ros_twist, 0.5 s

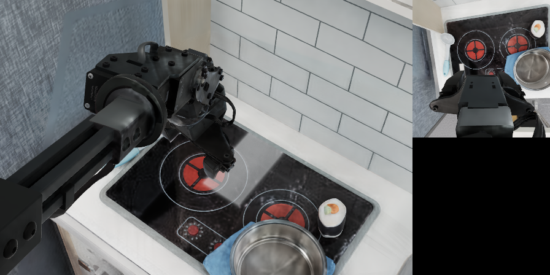R 284 93 137, 25 12 -96, -7 -99 -14, 53. Camera 18 -133 596, 48 38 -79, 62 -78 0

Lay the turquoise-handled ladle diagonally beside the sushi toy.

twist: {linear: {x: 0.047, y: 0.101, z: -0.048}, angular: {x: -0.03, y: 0.18, z: -0.15}}
gripper: {position: 0.044}
